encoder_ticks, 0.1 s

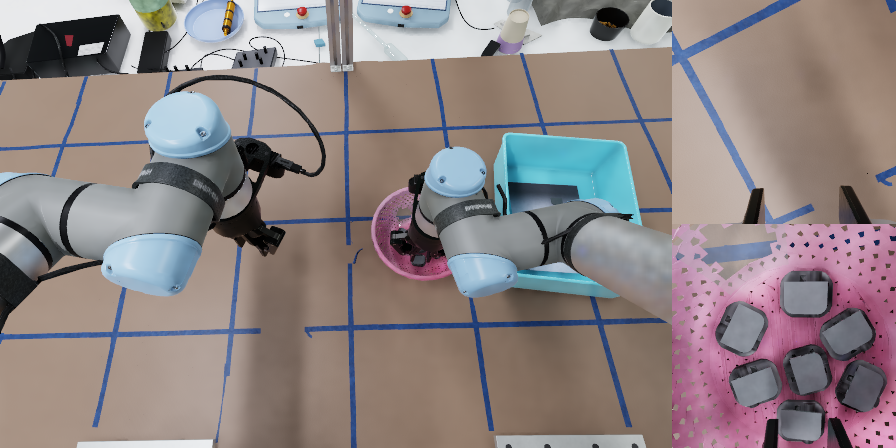R joints 101 -74 122 -137 -90 17, 448 -150 36, -1 0 -100, -11 -99 0, 30. L joints -102 -90 -114 -67 91 12, 420 154 191, 0 0 -100, -42 -91 0, 42. Camera 167 -10 806, 42 4 -91, -2 -100 -5
3192,1209,3432,485,1029,2238,30,890,1029,748,1284,3084,2188,42

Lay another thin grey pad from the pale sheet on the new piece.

3193,1178,3421,525,1029,2239,30,890,1029,748,1284,3084,2188,42
